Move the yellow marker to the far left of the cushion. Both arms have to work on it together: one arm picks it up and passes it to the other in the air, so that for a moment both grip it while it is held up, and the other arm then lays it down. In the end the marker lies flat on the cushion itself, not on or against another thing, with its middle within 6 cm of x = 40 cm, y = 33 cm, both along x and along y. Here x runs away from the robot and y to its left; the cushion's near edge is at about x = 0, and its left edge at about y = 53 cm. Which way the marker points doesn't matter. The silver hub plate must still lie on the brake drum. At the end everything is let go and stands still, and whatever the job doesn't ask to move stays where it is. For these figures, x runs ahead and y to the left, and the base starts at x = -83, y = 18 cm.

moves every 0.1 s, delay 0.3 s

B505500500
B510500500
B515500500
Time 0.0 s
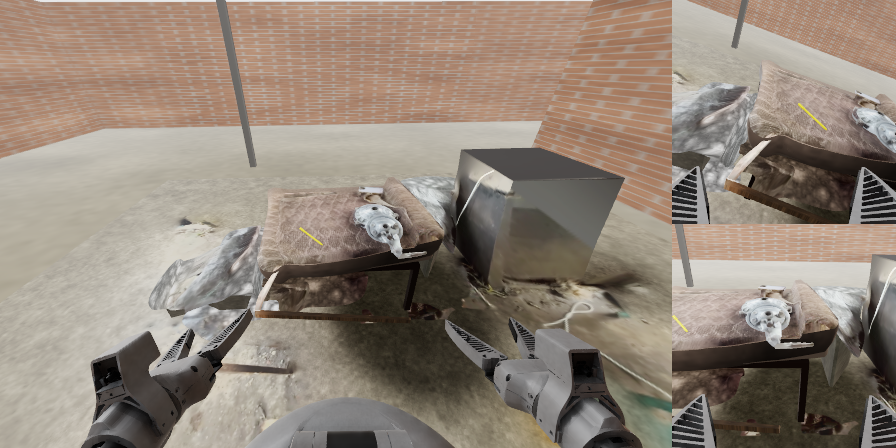C532 R569611326490540591599499511119e545563168 L434610332505541591593465511119e451563167 E500533

B519500500
B521500500
B522500500
B522500500
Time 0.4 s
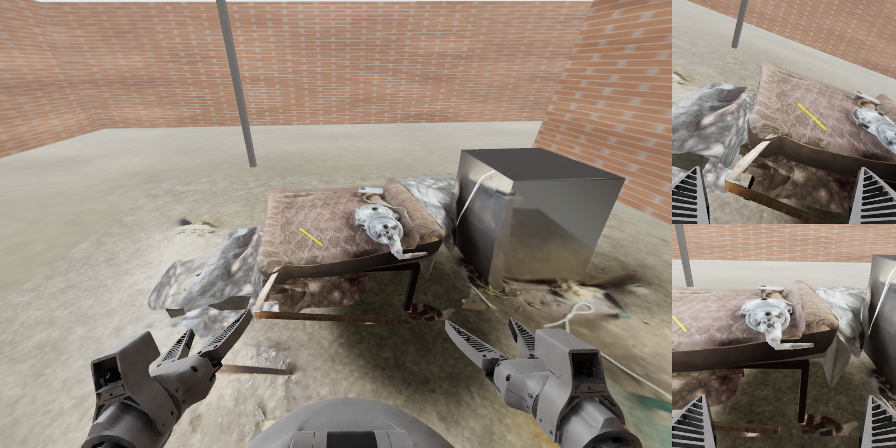C533 R572610324490540591599499511119e549563166 L437609330505541591593465511119e455562165 E500533

B522500500
B522500500
B521500500
B521500500
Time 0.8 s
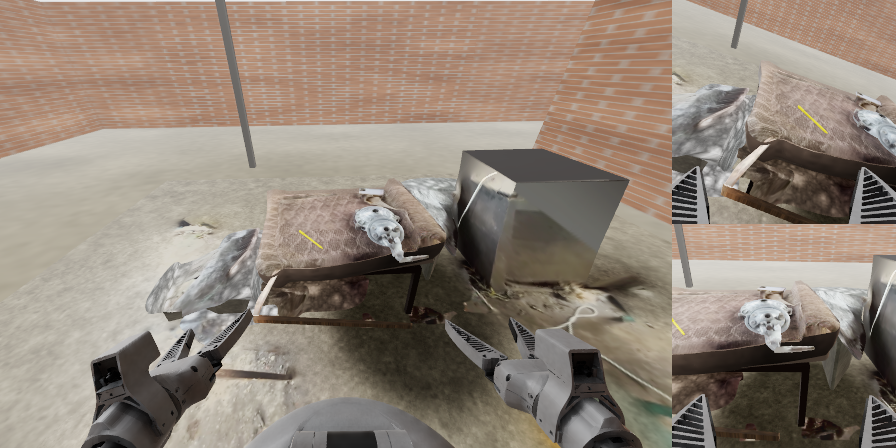C533 R572611329489540591599499513119e551564171 L437610333503541591593465512119e457563169 E500533

B521500500
B522500500
B522500500
B522500500
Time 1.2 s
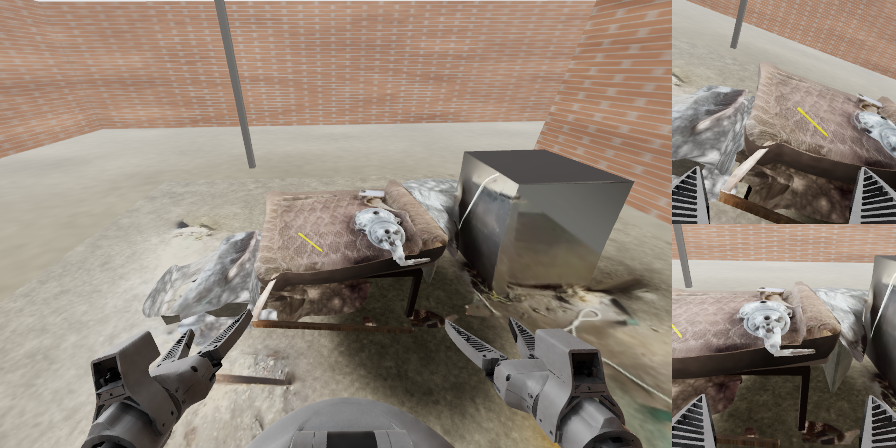C533 R575612326489540591599499512119e553564168 L440611331504541591593465512119e459564167 E500533

B522500500
B522500500
B522500500
B522500500
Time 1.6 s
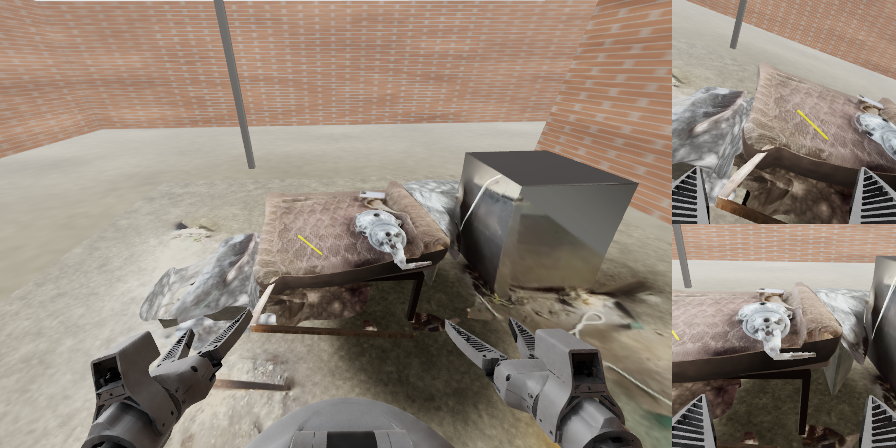C532 R571615330490540591599499511119e548568172 L436614336505541591593465511119e454567171 E500533

B522500500
B521500500
B521500500
B521500500
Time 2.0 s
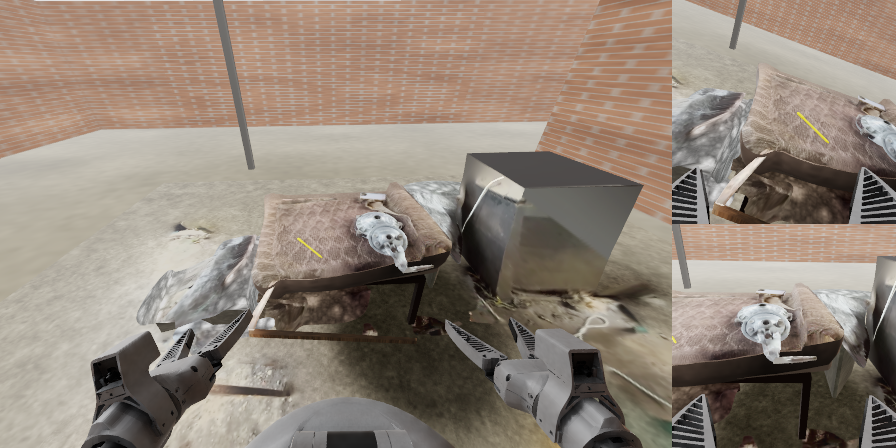C533 R576614328489540591599499513119e555566170 L441613332503541591593465512119e461566167 E500533

B521500500
B522500500
B522500500
B522500500
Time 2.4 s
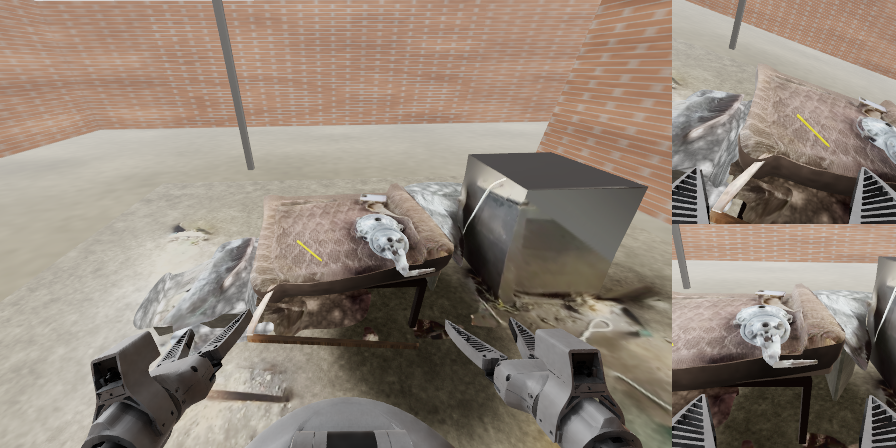C533 R573617323490540591599499512119e550569165 L438616329504541591593465511119e456569164 E500533

B522500500
B522500500
B522500500
B522500500
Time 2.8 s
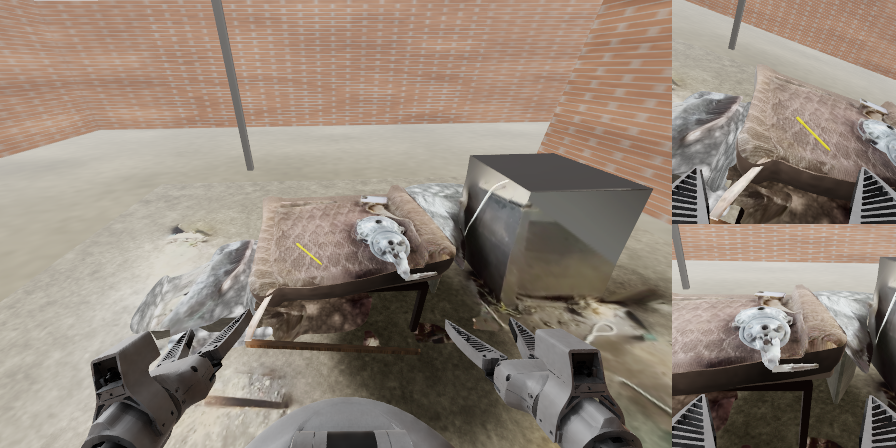C533 R574613328490540591599499511119e551565170 L439612334505541591593465511119e457565169 E500533

B522500500
B522500500
B521500500
B521500500
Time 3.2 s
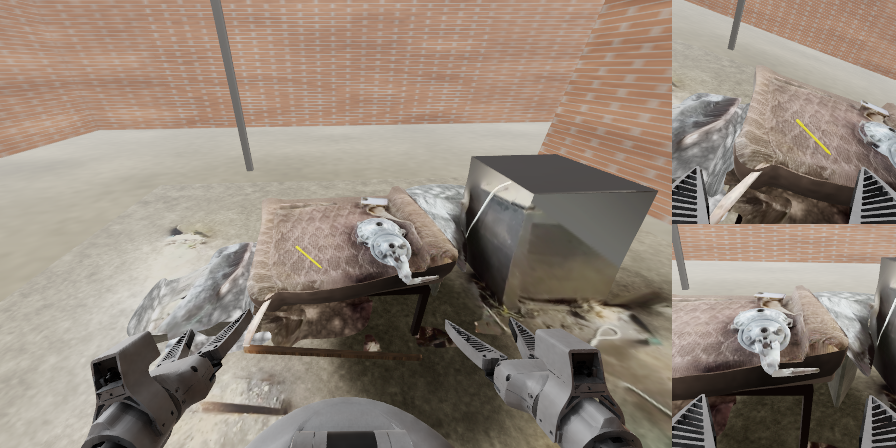C533 R574612330489540591599499512119e553565171 L439612334504541591593465512119e459565169 E500533

B521500500
B521500500
B522500500
B522500500
